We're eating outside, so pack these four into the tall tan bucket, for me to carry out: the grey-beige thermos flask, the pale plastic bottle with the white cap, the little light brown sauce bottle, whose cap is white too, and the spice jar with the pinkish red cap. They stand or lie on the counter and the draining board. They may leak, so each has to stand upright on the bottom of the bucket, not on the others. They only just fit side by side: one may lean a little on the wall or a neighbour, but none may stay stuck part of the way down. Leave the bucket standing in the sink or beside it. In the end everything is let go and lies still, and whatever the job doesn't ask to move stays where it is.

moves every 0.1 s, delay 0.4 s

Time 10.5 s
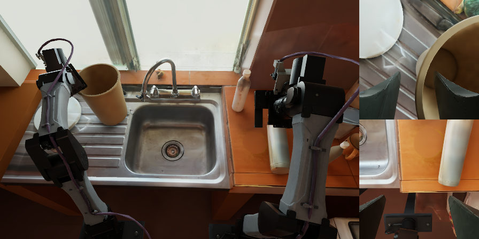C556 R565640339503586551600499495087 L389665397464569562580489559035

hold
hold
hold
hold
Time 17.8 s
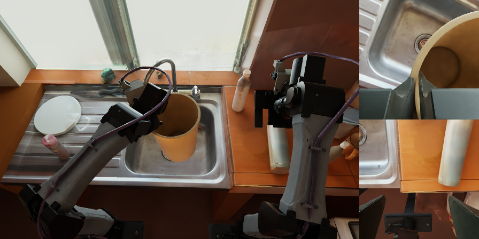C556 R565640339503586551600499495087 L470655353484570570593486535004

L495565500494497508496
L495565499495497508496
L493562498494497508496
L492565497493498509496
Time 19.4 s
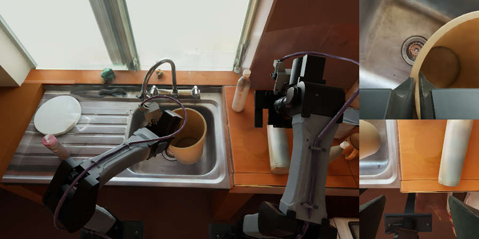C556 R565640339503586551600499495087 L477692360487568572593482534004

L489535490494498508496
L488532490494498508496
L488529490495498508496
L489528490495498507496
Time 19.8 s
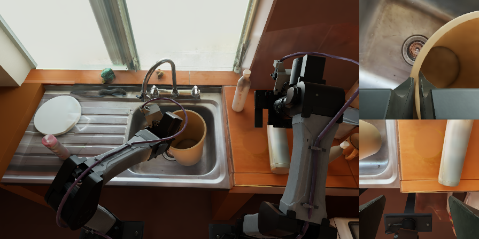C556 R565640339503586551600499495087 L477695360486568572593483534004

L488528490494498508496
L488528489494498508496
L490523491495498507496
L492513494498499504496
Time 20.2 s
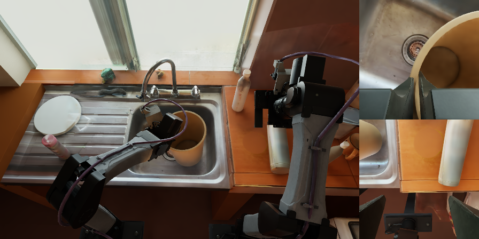C556 R565640339503586551600499495087 L478696360486568572593483534004

L496503499
hold
hold
hold
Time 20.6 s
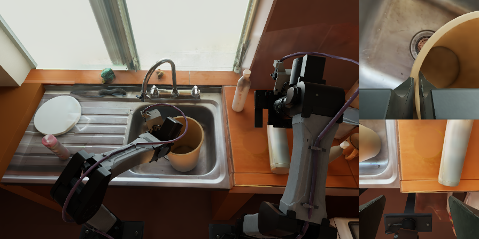C556 R565640339503586551600499495087 L475703358482571568593490535004

L499500499500499501536
L499500499500500501536
L499500499500500501525
hold
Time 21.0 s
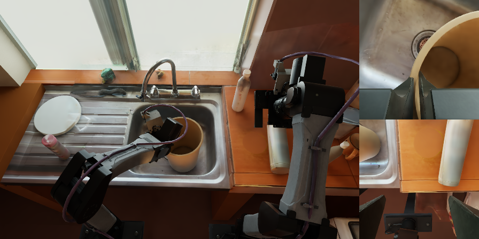C556 R565640339503586551600499495087 L475703358481570569593490536004

L500501498
L501501498
L501501498
hold
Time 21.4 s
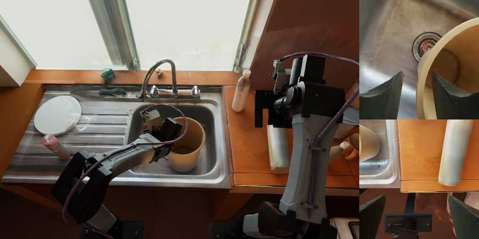C556 R565640339503586551600499495087 L474703358480569569593491537039

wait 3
L500484496
L498468494
L495445495501500498540
L495425501505500495540
L486433506507501495525
L477450507506502496500
L466467504502503500500
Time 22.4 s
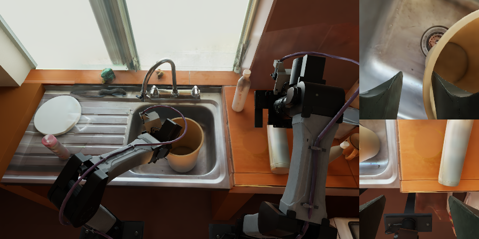C556 R565640339503586551600499495087 L471700354477573565593497537049

L475478502500504501500
L474480501499505501500
L470481499498506501500
L463479499499505501500
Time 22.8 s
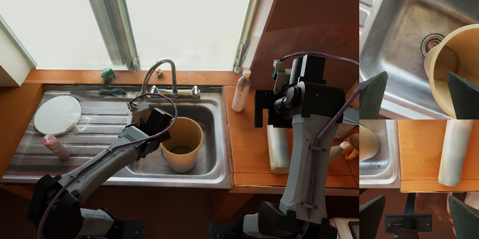C556 R565640339503586551600499495087 L465682353479570568593492537082

L474482499500506501500
L474485498499507501500
L470487498498507502500
L463485497498507502500
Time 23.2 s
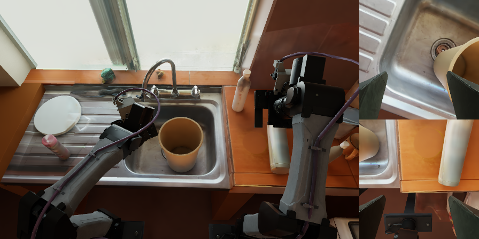C556 R565640339503586551600499495087 L454677353479570568593493537082

L474487498499507501500
L474487499500508501500
L470486499500508501500
L463485499500508501500
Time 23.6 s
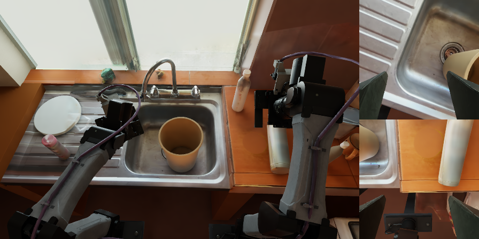C556 R565640339503586551600499495087 L442672353479570568593494535082

L475485500501508501500
L476484502502509501500
L471482502503509501500
L463481502503509501500
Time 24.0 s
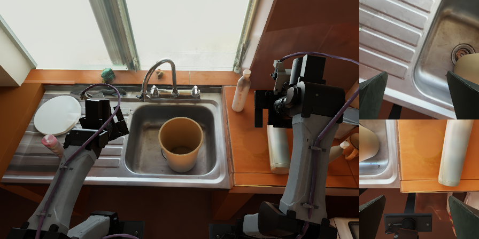C556 R565640339503586551600499495087 L430670351479571567594495534082

L473481504503509501500
L475484505503510501500
L470489505502510501500
L462491504502509502500
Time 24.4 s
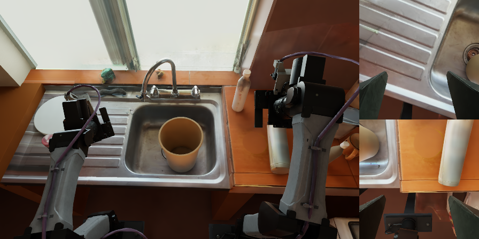C556 R565640339503586551600499495087 L418670350479572566594497533082

L472490506502509502500
L472490507503509502500
L467490507504509502500
L459492506503508502500
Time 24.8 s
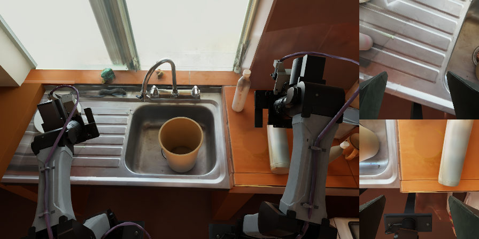C556 R565640339503586551600499495087 L407668348480572567595498531082

L469491508504508502500
L469492508504509502500
L467493507505509503500
L463494507505508503500
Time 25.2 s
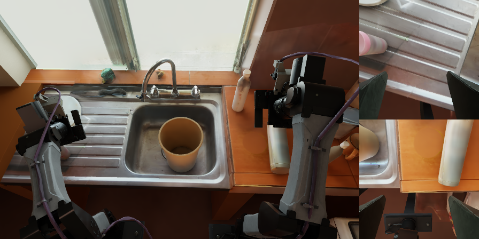C556 R565640339503586551600499495087 L396670347482573566596498528082

L467495507504508503500
L477491509505507503500
L480489509505506503500
L481489509505505503500
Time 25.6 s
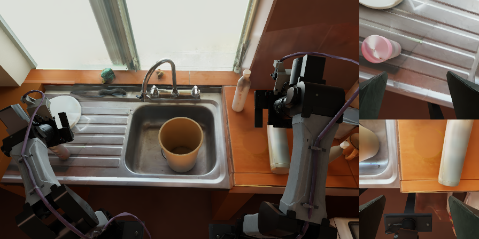C556 R565640339503586551600499495087 L385672347484573566597499525082

L479490509505505503500
L481492508504504502500
L482491508505504502500
L483490508505504502500
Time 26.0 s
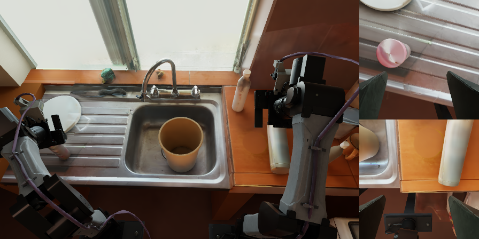C556 R565640339503586551600499495087 L379673346486573567598499522082

L484490508505504502500
L484491508505504502500
L485491508504503502500
L488490508504503502500
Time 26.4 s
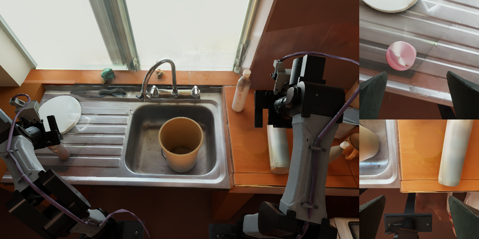C556 R565640339503586551600499495087 L375674346486573567598500520082

L490489508504503502500
L491489507505502502500
L491490507504502501500
L492490507504502501500
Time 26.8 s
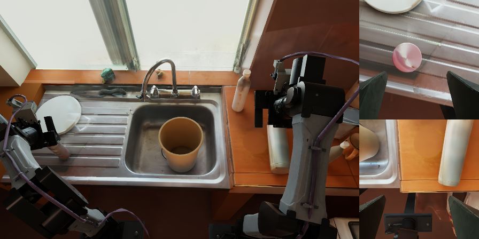C556 R565640339503586551600499495087 L372674346487573567598500519082

L492490507504502501500
L495493505503502501500
L497496504
L498498503
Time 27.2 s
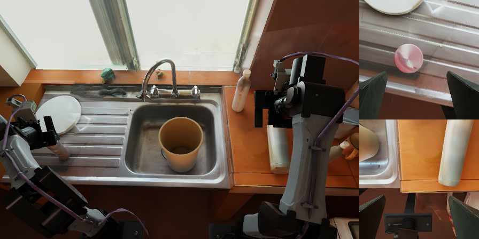C556 R565640339503586551600499495087 L372674347487572568598501519082

L498499502
L499499500
hold
hold
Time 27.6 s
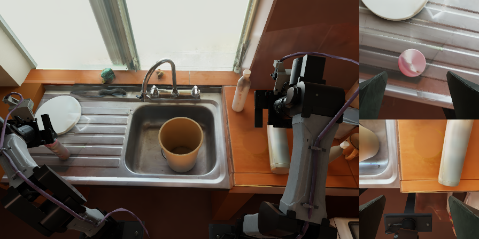C556 R565640339503586551600499495087 L371672348487570570599501517082

L495509502
L492518503
L495521501
L501528498497500496500
L505530498497500496500
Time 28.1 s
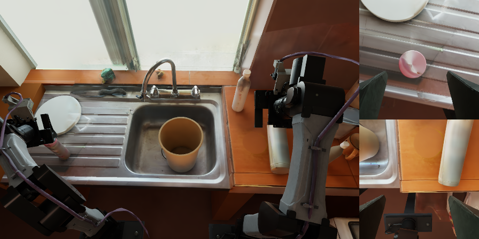C556 R565640339503586551600499495087 L370672349487570571599501517082

L506532497497500496500
L507527496497500495500
L508525496496500495483
L507524497497500496483
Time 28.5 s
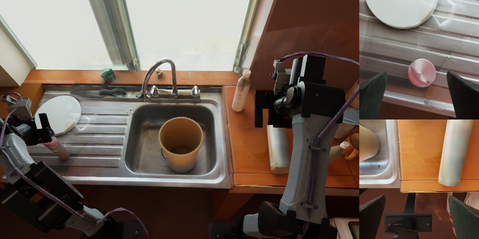C556 R565640339503586551600499495087 L366673351485567572598504517082

L508525497497500496490
L509526497496500495500
L509526497496500495500
L510527497496500495500
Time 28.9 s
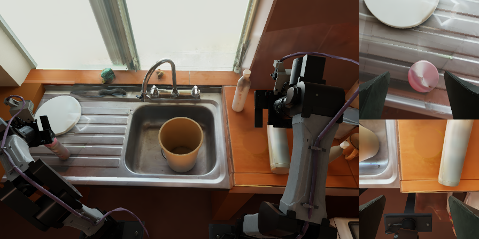C556 R565640339503586551600499495087 L365677352485567573598504517071

L510527495496499495500
L511527493495499494500
L511528492493498494500
L511528491493498494500
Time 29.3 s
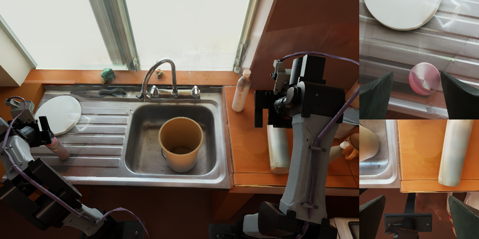C556 R565640339503586551600499495087 L365678353484566574599505517066

L510527491493498494500
L510527491493498494500
L508526490493498495500
L507526490493498495500
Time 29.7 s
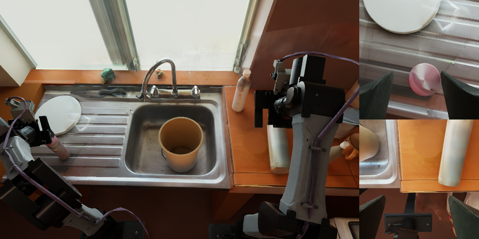C556 R565640339503586551600499495087 L365678354485564575599505516066

L506525490493498496500
L506525490492498496500
L505525490492498496500
L505525490492497496500
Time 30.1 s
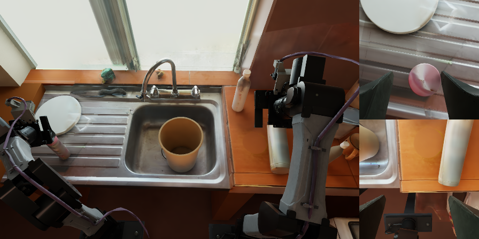C556 R565640339503586551600499495087 L366678354486564576599503516066

L505525490492497496500
L505525490492498496500
L505524490492498496500
L505524490492498497500
L505524490492498497500
L505525490492498496500
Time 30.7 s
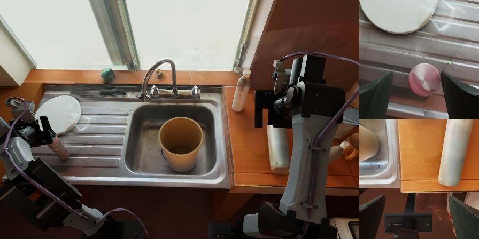C556 R565640339503586551600499495087 L366679354486564576599502516066

L500500500500500500500
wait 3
L502496499498500500521
L502490498498499499521
L503490496496499499512
L502489497496498500500
L502489499496498501500
L501489500497498502500
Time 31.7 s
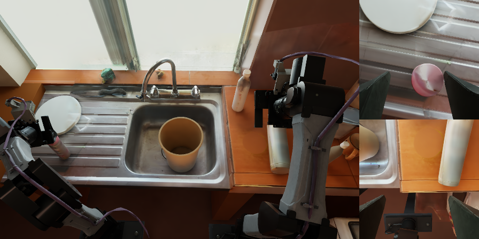C556 R565640339503586551600499495087 L366679353487565575599501516080

L498488501499499502500
L496487502500499503500
L496487503501499503500
L496488503501499503500
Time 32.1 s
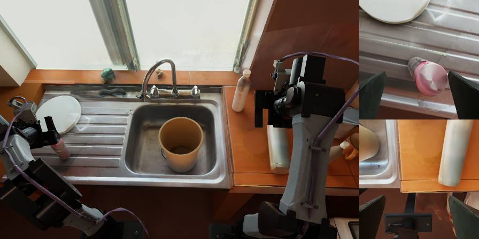C556 R565640339503586551600499495087 L369680351489570570599499517086

L497488504
L497488504
L499490504
L500493503
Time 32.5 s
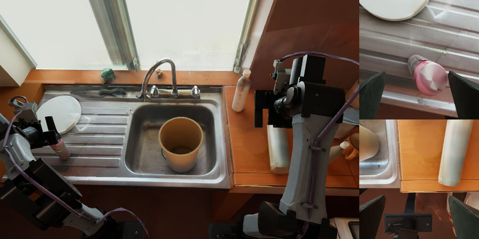C556 R565640339503586551600499495087 L369680351488571569598499517086

L501497501
L501497501
L501497501
L501497501
